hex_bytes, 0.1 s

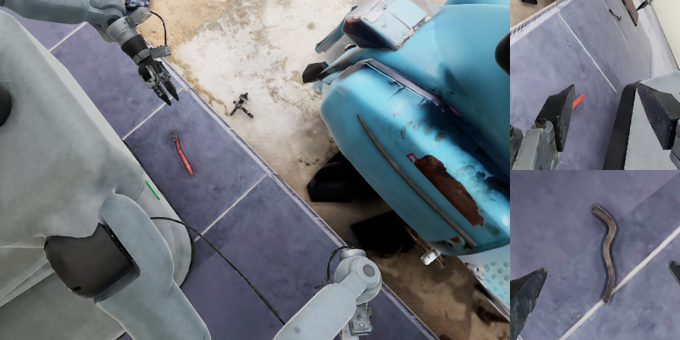R 224 1142 -183, 2 91 -42, -100 0 -6, 100. L -233 1072 422, 56 36 -75, -23 -80 -55, 54. Camera 1415, 0 98 20, 100 0 0

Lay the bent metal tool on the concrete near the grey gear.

81F7EC80680080980700180080080080080080077A
